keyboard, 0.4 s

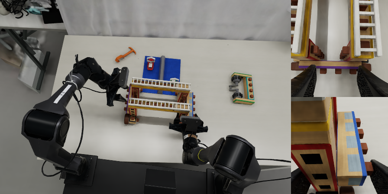R 205 875 282, 8 49 87, 100 -1 -9, 74. L -76 784 352, 52 85 -6, -11 0 -99, 54. Camera 950, 2 92 39, 100 -2 0

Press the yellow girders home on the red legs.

R> x40 L> d4 r1 w25 i1
